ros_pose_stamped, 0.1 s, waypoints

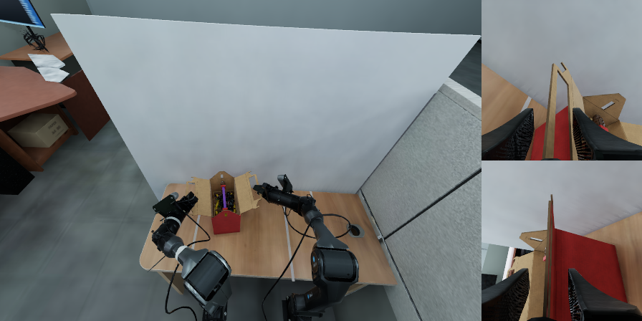R 389 21 214, 53 78 -35, 9 -46 -88, 36. L 327 320 207, 95 -5 -32, 17 -75 64, 37. Camera -120 79 924, 69 3 -72, 8 -100 3
right_pose: {position: {x: 0.3889, y: 0.0206, z: 0.2138}, orientation: {x: -0.815, y: 0.105, z: -0.257, w: 0.509}}
right_gripper: {position: 0.0359}
left_pose: {position: {x: 0.3269, y: 0.3198, z: 0.2074}, orientation: {x: 0.764, y: 0.274, z: 0.538, w: 0.228}}
left_gripper: {position: 0.0371}

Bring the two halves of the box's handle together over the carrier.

right_pose: {position: {x: 0.3886, y: 0.0202, z: 0.2134}, orientation: {x: -0.815, y: 0.104, z: -0.257, w: 0.508}}
right_gripper: {position: 0.0218}
left_pose: {position: {x: 0.3259, y: 0.3193, z: 0.2069}, orientation: {x: 0.765, y: 0.277, z: 0.537, w: 0.223}}
left_gripper: {position: 0.0228}
